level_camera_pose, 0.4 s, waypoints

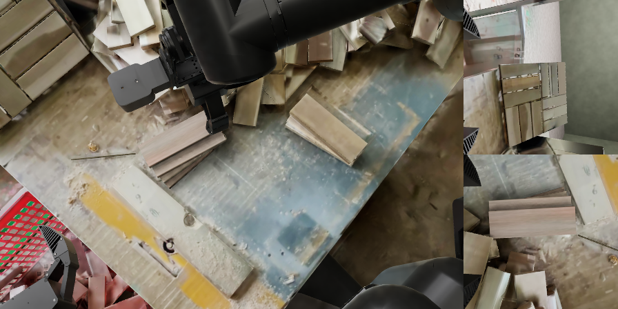R -54 700 270, -7 100 -1, -45 -2 89, 94. L -325 650 40, -53 25 81, 83 0 55, 94. Camera 825, 0 97 25, 100 0 0
R487675317493600499455498589094 L419662260447525581583500555094

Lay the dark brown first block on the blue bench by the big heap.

R482680309499600500450500587094
